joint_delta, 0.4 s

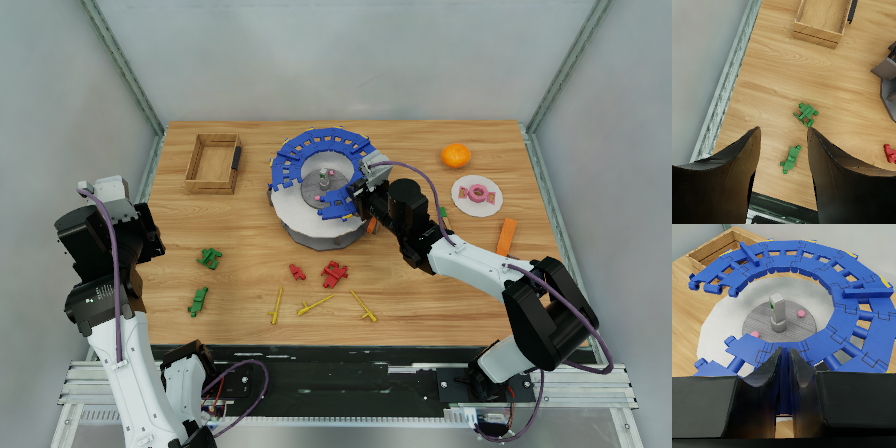R joints 36 87 50 30 -2 -1, 381 -14 197, 77 62 -16, 63 -78 1, 7. L joints 26 42 60 -47 10 6, 222 386 272, 84 24 -49, 27 -96 -1, 43. Camera -142 -3 941, 50 2 -86, 2 -100 -2

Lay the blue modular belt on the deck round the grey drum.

R499538474568481500493 L500500500500500500501
